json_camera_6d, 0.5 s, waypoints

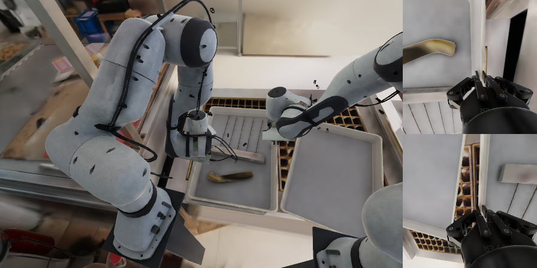R 391 42 1020, 27 61 75, -94 0 34, 14. L -17 125 1025, -1 58 81, -98 -18 12, 15. Camera 1012, -13 -60 -79
{"right": {"position": [0.391, 0.042, 1.020], "rotation": [-0.207, 0.795, -0.571, -0.940, -0.001, 0.340], "gripper": 0.014}, "left": {"position": [-0.017, 0.125, 1.025], "rotation": [-0.220, 0.791, -0.571, -0.976, -0.181, 0.124], "gripper": 0.015}}

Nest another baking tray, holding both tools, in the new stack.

{"right": {"position": [0.358, 0.050, 1.055], "rotation": [-0.186, 0.799, -0.571, -0.947, 0.010, 0.322], "gripper": 0.000}, "left": {"position": [-0.045, 0.140, 1.054], "rotation": [-0.201, 0.798, -0.569, -0.980, -0.167, 0.112], "gripper": 0.000}}
